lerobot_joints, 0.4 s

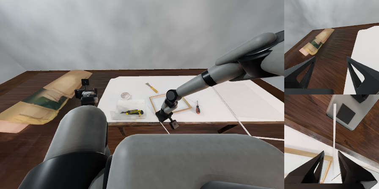R joints -86 20 -119 -93 -53 -27 -25, 340 -78 38, 1 -1 -100, -49 87 -1, 39. L joints 12 17 30 -119 -1 43 -1, 528 514 157, 75 56 -35, 45 -82 -34, 89. Torso joints 556. Base. Camera 66 61 593, 69 1 -72, 0 -100 -2
{"right_j1.pos": -85.6, "right_j2.pos": 19.9, "right_j3.pos": -118.8, "right_j4.pos": -92.7, "right_j5.pos": -53.1, "right_j6.pos": -26.6, "right_j7.pos": -25.2, "right_grip.pos": 43, "left_j1.pos": 11.6, "left_j2.pos": 16.7, "left_j3.pos": 30.4, "left_j4.pos": -119.0, "left_j5.pos": -1.5, "left_j6.pos": 43.2, "left_j7.pos": -0.9, "left_grip.pos": 99, "t1.pos": 555.8, "forward.pos": 0.0, "left.pos": 0.0, "turn_left.pos": 0.0}

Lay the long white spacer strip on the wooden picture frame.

{"right_j1.pos": -82.0, "right_j2.pos": 20.9, "right_j3.pos": -116.9, "right_j4.pos": -91.8, "right_j5.pos": -55.0, "right_j6.pos": -26.9, "right_j7.pos": -26.2, "right_grip.pos": 43, "left_j1.pos": 11.6, "left_j2.pos": 16.7, "left_j3.pos": 30.4, "left_j4.pos": -119.0, "left_j5.pos": -1.5, "left_j6.pos": 43.2, "left_j7.pos": -0.9, "left_grip.pos": 99, "t1.pos": 555.8, "forward.pos": -0.1, "left.pos": -0.2, "turn_left.pos": 0.0}
